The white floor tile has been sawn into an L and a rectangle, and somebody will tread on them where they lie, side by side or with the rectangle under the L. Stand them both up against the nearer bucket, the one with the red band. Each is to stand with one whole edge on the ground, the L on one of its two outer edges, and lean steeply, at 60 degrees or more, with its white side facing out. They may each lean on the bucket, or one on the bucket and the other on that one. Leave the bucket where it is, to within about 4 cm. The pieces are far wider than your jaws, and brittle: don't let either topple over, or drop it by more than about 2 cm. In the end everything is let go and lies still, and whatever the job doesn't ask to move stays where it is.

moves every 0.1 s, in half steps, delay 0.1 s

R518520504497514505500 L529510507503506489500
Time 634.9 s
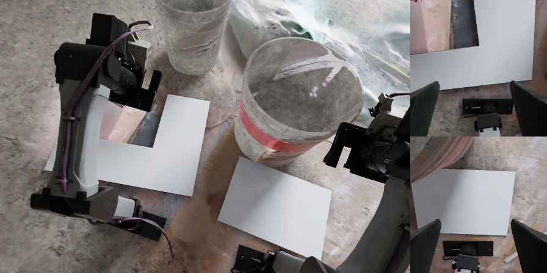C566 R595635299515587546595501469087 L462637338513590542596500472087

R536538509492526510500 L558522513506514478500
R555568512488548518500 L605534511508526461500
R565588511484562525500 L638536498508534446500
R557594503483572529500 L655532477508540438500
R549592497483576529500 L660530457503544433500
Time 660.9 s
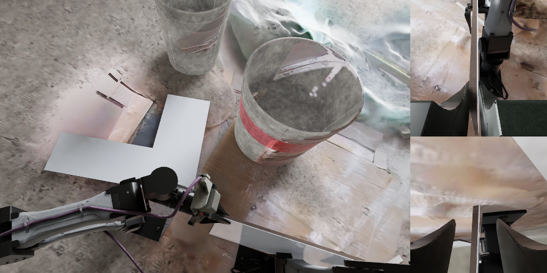C566 R603702235464593501471490405050 L526651265595511470472487405009

R469506500490498501500 L494520487498508507492
R475508499490498501500 L494522485498508509492
R481510497490498503500 L494520485498508509492
R486510495490498503460 L494520487498508507492
R486508495490498503460 L494520487498508507492
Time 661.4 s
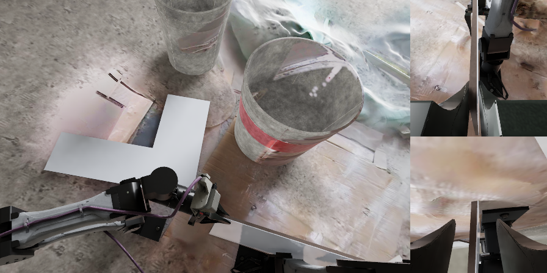C566 R601702235464593500471490405042 L526652265595511470472487405009

R486508495490498503467 L494522485498508509492
R486508493490498503488 L494520485498508509492
R487508491490496503491 L494520485498508507492
R485508492490496503491 L494520487498508507492
R485508492490496503491 L494522487498508509492
R485508492490496503491 L494522485498508509492
R485508492490496503491 L494520485498508507492
R485508492490496503491 L494520485498508507492
R485508492490496503491 L494520485498508507492
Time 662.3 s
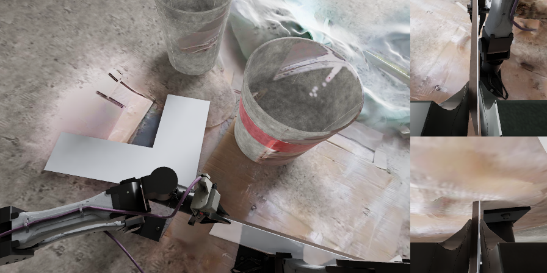C566 R601702236465594500471489405009 L526652265595511470472487405009

R485508492493498504491 L494522485498508509492
R485508492493498504491 L494522485498508509492
R485508492493498506491 L494520485498508507492
R485508492493498506491 L494520485498508507492
R485508492493498506491 L494522485498508509492
R485508492493498506491 L494522485498508509492
R485508492493498506491 L494520487498508507492
R485508492493498506491 L494520487498508507492
R485508492493498506491 L494522485498508509492
R492502494495498504491 L497490488501506498492
R499496496499498502491 L498460492503504487492
R499496496 L498460492503504487492
R501492496 L498440492505504482492
R501486496 L498420494506504478492
R501478498 L496406495508504475492
R501468498 L496392493508504475492
R505466509500494500491 L497388497507500473492
R510464522501492498492 L496384501509496471492
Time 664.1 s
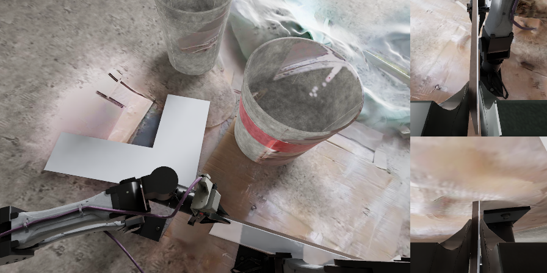C566 R601702236466594499471488405009 L526651265595512470472487405009

R518464543503488497492 L497384505507490471492
R520468559508486498492 L499384511508486469492
R522470575510484499492 L502380514508482467492
R521474585513482503492 L505380517509480464492
R521478594514482505492 L505378519509478464492
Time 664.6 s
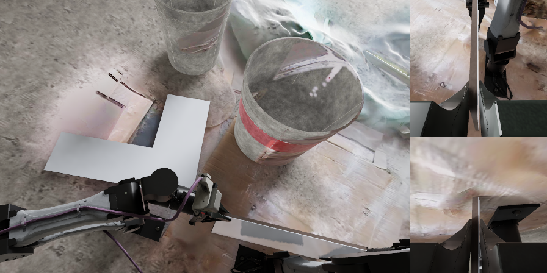C566 R604700244470595494480488403009 L527651267596513477479488403009

R520478598514482507492 L508376521509476464492
R515478579514486507492 L507376517509482464492
R516476581514488507492 L509374518508482462492
R517476587514486507492 L512372520508480462492
R517476585514486507492 L512372520508480462492
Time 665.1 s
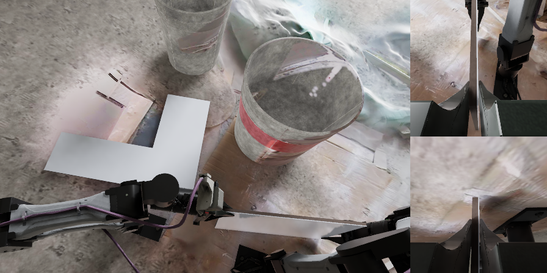C566 R609700259471595492493490401009 L529651270599514490491490401009

R515476587517486508492 L514372521508478462492
R518474590517484508492 L518370522507478463492
R515474585517486508492 L518370522507478463492
R514474591517484508492 L521370523507478465492
R517474593517484508492 L525368524507476465492
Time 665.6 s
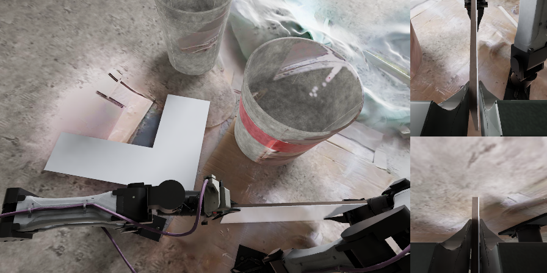C566 R613700274471595492505493400009 L533651273599513502503493400009

R513474588516486506492 L523368525505478464492
R513472588517484508492 L526370526505478464492
R515470593517484508492 L530370527505476464492
R511472580516486506492 L525370524505478465492
R509472580517486508492 L527370524505478465492
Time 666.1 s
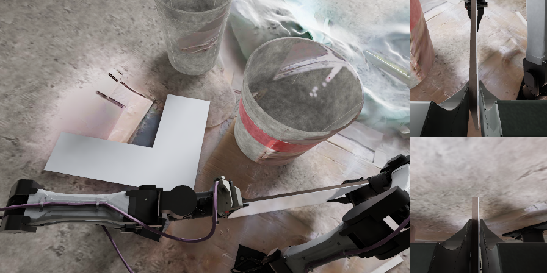C566 R618699290472595491519496402009 L539651276598513516517496401009

R513470586515484508492 L532370525505476465492
R514470591517484508492 L537372529505476465492
R511474588516484506492 L535374528505476465492
R507472573516488506492 L531374523505480465492
R507470562516490506492 L529374521503482466492
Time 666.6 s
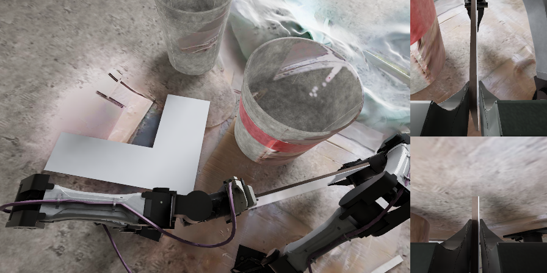C566 R622699302471595489529498404009 L544651279595513527527498404009

R501474543514494507492 L519378518503488466492
R498478530512498505492 L512382513503490466492
R496484522512500505492 L507390511503492466492
R495488520512500505492 L507398511501494466492
R496498518510500506492 L507426511503494474492
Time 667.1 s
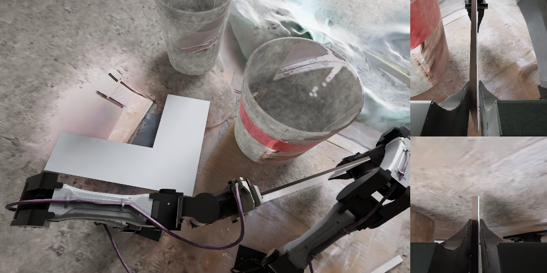C566 R623700306471595489532499405009 L547651280594512531531499405009

R496506516507500504492 L506448509503494481492
R495506514507500504492 L505452509502494483492
R495508512505500505492 L502468508501496489492
R496508509504498505492 L500480506502496491492
R496510509504498505492 L500490506501496496492
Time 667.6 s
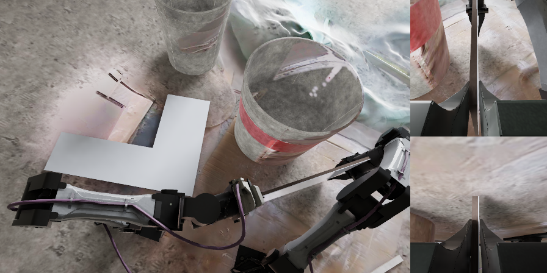C566 R623701307471595490532499405009 L548651281594511531531500405009

R498514509504498505492 L500498506501496498492
R498512509 L499496504
R496514507 L499504504501496502492
R495516505 L497510505
R495516505502498506492 L497514505501498504492
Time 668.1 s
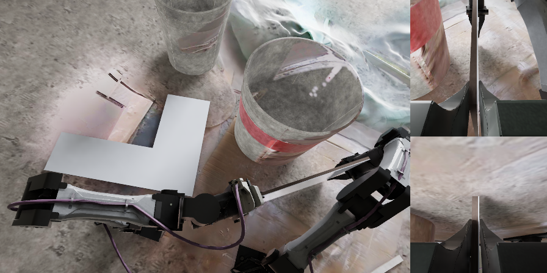C566 R623702307471595489532499405009 L548651281594510531532499405009

R497520503500498506492 L497520505502498506492
R497522503500498506492 L497526505500498508492
R497522503500498506492 L497528505501498510492
R497522503500498506492 L497528505500498508492
R495522504500498506492 L497528505500498508492
R495522504500498506492 L497528505500498508492
R495522504500498506492 L497528505500498508492
R495522504500498506492 L497528505500498508492
R495522504500498506492 L497528505501498510492
R495520504500498506492 L497528505501498510492
R497520503500498506492 L497526505500498508492
R497520503 L497526505500498508492
R497520503 L497526505500498508492
R497520503 L497526505500498508492
R497520503 L497526505500498508492
R497520503 L497526503500498508492
R497520503 L497524503500498508492
R497520503 L497522503500498508492
R497520503 L497522503502498508492
R497520503 L495520504502498506492
R497520503 L495522504502498508492
R497520503 L495522504500498508492
R497520503 L497524503500498508492
R497520503 L497522503500498508492
R497520503 L497522503500498508492
R497520503 L497520503502498506492
R497520503 L497518505502498506492
R497520503 L495522504500498508492
R497518503500498506537 L495522504500498508492
R497518503500498506537 L497520503500498508492
R497510503501500504526 L497520503502498506492
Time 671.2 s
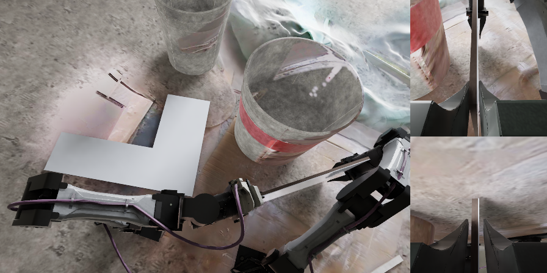C566 R623705306469594487533498406044 L548651281594509531532499405009

R502490506 L497520505502498506492
R520482511509502487500 L495522504500498508492
R539478514513500478500 L497522503500498508492
R554472514514500469500 L492520517491500505492
R561464510513500463500 L488516530481502499492
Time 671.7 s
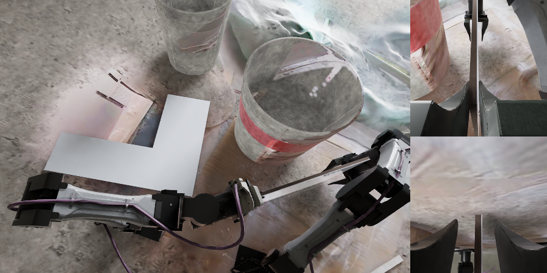C566 R626707309473596491534501406045 L548651281595509531532499405009

R562430491515504465500 L485516537472506495492
R564396476520506468500 L485514537467508494492
R568352461528508465540 L486512533467510494492
R575326449535508461540 L486508526467512492492
R561308442538504458524 L490508515474512495492
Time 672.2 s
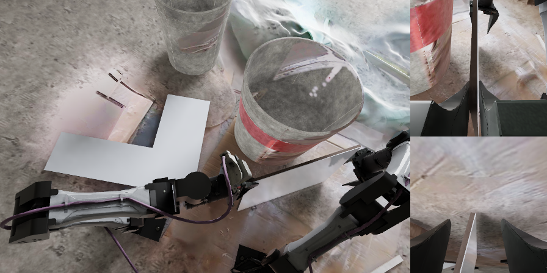C566 R635698308490599502533505406073 L544651291595509530531481407009

R543304443538500458500 L493510506478512496492
R510306452538492458500 L496508501484510496492
R484310457541486460500 L496506499487508497492
R452316469541476462500 L498508499489506499492
R432320477544468463500 L496510501492504500492
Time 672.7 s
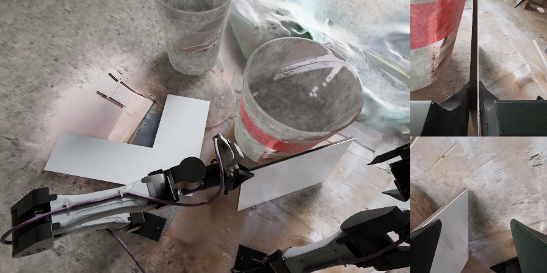C566 R640660298517594528541519411086 L542653297595509529531470409009

R444376486532476475500 L497508497494504502524
R464428491519484487500 L498506494494504502524
R484472494509494495500 L500498494498502499518
R490486494 L504464501501500489500
R492486494 L504458505503498487500
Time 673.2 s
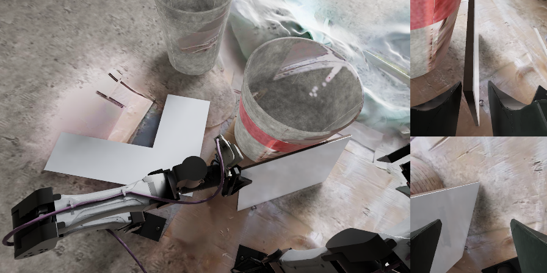C566 R634646297524588541552524418086 L541660296595516526530469410032

R495482495506500498500 L504456505503496487500
R495480495506500498500 L504456507503496487500
R495480495506500498500 L505454509503494487500
R495480495506500498500 L505454509503494487500
R495480495506502498500 L505454509503494487500
R496480493506502498500 L484452500503494487500
R496480493506502498500 L463450493503494487500
R495480495506502498500 L446450486503496487500
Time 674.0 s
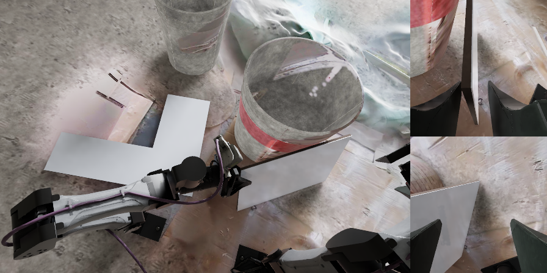C566 R634647297523588541552524418086 L539659294595516525529468410032

R495480495506502498500 L441456483503496489500
R495480495506502498500 L438452484501496489514
R495480495506502498500 L436446484501494489514
R496480493506502498500 L458448491503496489507
R496480493506502498500 L481454499503496487500
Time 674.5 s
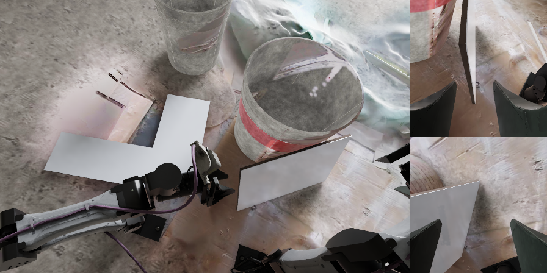C566 R634647297523588541552524418086 L527655290596515525529468410045

R495480495506502498500 L495464505501496489500
R495480495506502498500 L498468507502496491500
R495480495506502498500 L498468507502496491500
R494480493506502498500 L497468505502496491500
R496480493506502498500 L498468507502496491500
R496480493506502498500 L498468507502496491500
R495480495506502498500 L498468507502496491500
R495480495506500498500 L498468507502496491500
R495480495506502498500 L498468507502496491500
R495480495506502498500 L497468505502496491500
R495480495506502498500 L498470507502496491500
R496480493506502498500 L500472506502496493500
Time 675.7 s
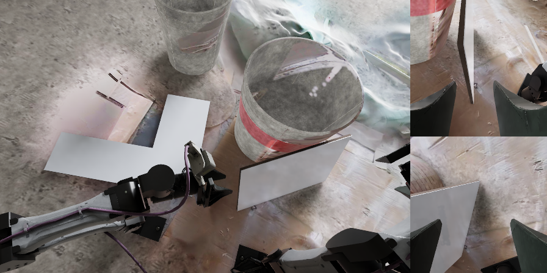C566 R634647297523588541553524418086 L526653289596513525528468410045

R496480493506502498500 L500474506502496493500
R495480495506502498500 L500476506503496495500
R495480495506502498500 L499476504503498495500
R495480495505502496500 L501476504503498495500
R495480495 L501474504503498495500
R495480495 L500474506503498495500
R496482493 L500476506503498495500
R496482493 L500476506503496495500
R495482495 L501478504503498495500
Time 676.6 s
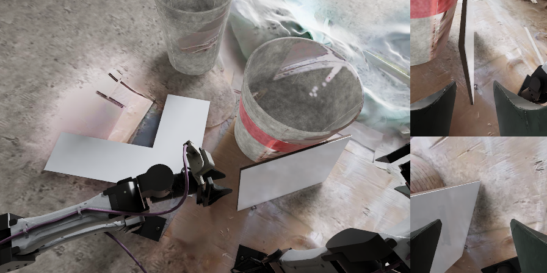C566 R634647297523588541553524419086 L526653289596512526529468410045

R495482495 L501478504503498495500
R496482493 L501478502
R495482495 L501478504503498495500
R495482495 L501478504503498495500
R496482493 L485490523491488496540
R494482493 L472502543479476499540
R495482495 L461524562461462502524
R496482495 L459536569451456501500
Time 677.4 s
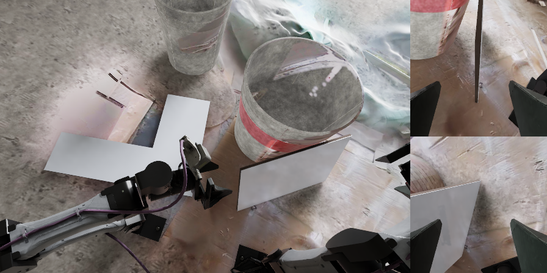C566 R634647297523588541553524419086 L522656296592518535540461417086

R473460493518496499500 L459544571442450501500
R450440491534492501500 L461552571438448502500
R409408494552480502500 L466550567436448503500
R378386500566470501500 L469540569438446500500
R349384510569458502500 L471522570441444497500
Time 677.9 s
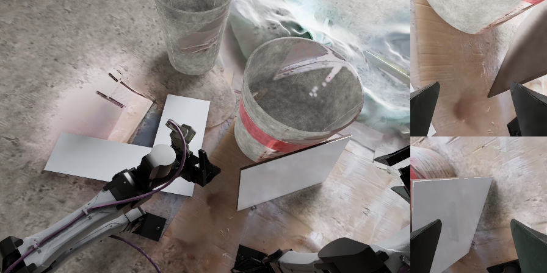C566 R626640296519581555555537425086 L513669308575542551565440453087

R338394515567450503500 L472516572445442496500
R332410516561444504500 L472510574447438496500
R328420516555438506500 L473510576448436498500
R318430510549432505500 L473506582449434497500
R317434504547428504500 L473504590454434498500
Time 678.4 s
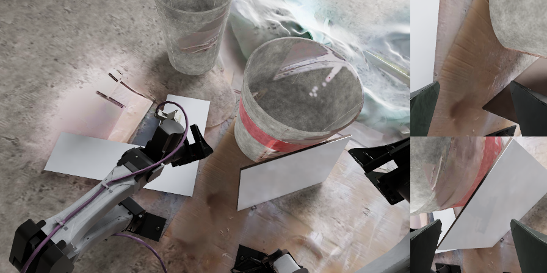C566 R596622297497554584572559464086 L506678321551568552576436509087

R318444493542424503500 L474504596454432500500
R322450486538422504500 L475504600454432500500
R331462482532420504500 L474504611457430501500
R341470479526420503500 L474506617457430503500
R350482483519420503500 L474512625460428505500
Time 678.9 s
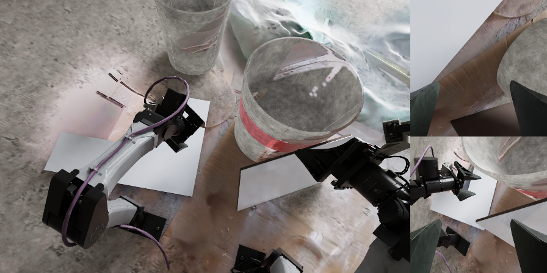C566 R561614298453533581576562519086 L501683339528588538563453562087

R358490489516422500500 L472516632460428507500
R361506509512424497500 L467526639461428509500
R363522529506428492500 L465532646461428510500
R367542551503438489500 L463548647461428510500
R375550565506450484500 L459560646462428512500
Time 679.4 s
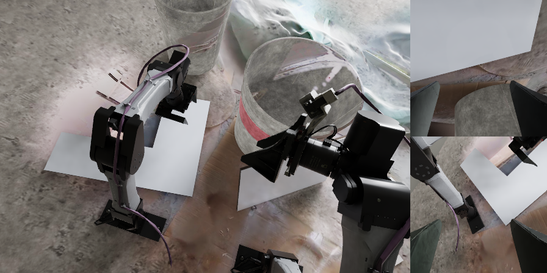C566 R529615300415529545553557563086 L495688364509599512529485595087

R398544561510468483500 L460564621468436513500
R417536554512480484500 L462564595476446513500
R457514532511492489500 L476540556488466509500
R484496519511498493500 L486518533500480506500
R499484511510502497500 L492504515504490505500
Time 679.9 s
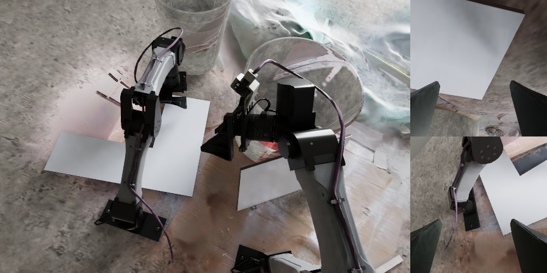C566 R510626310410536524541553574086 L489700383503600492495508600087

R499482504508502498500 L492502508502494506500
R499486504506502498500 L491502506502498506500
R499484502506500498500 L492502508
R499484502506500500500 L491504505
R499486502 L491504505
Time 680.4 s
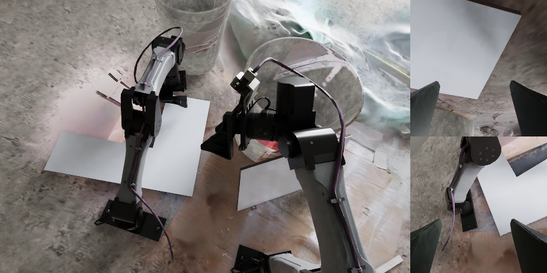C566 R510625311410536526542551575086 L489699384503600493493507599087

R498488501 L491506505
R498488501 L491506505
R499488502 L491506505
R498488501 L492506502
R498488501 L490508503
R498488501 L490508503
R498488501 L492508502
R498488501 L492508502
R498488501 L490508503
R500488500 L490508503
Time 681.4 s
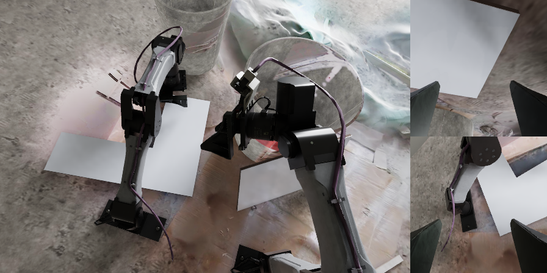C566 R510625311410536526542551575086 L490699384503600493493507599087

R501492502 L490508503
R501494502 L492508502
R500494500 L492508502
R501494502 L492508502
R501494502 L494508502
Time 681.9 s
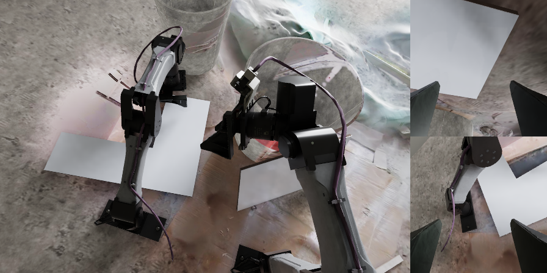C566 R510624311410536526542550576086 L489699384502600493493507600087

R501494502 L494508502
R500496500 L494508502
R500496500 L494508502
L496508501
L498506501
L498504501
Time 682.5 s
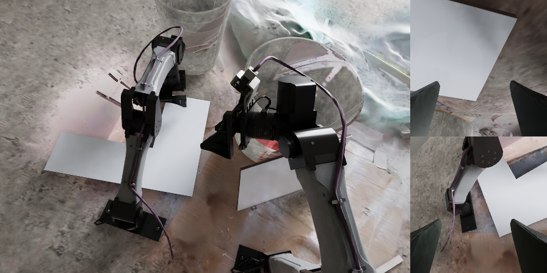C566 R510624311410536526542550576086 L489700385501600493492507599087

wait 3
L501510498498500499500
L501522496494498500500
L500534494491498498500
L500540494489498499500
L500534492491500498500
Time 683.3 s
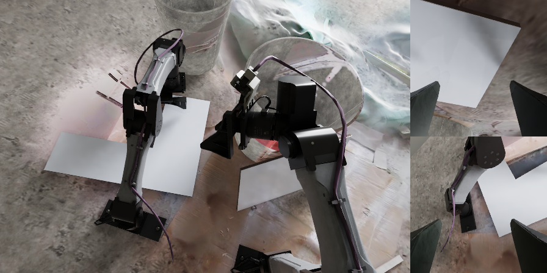C566 R510624311410536526542550576086 L488704384500599489492510599087

L497528490491500498500
L497524490493500498500
L497528488491500498500
L496534485489500499500
L495540483487500499500
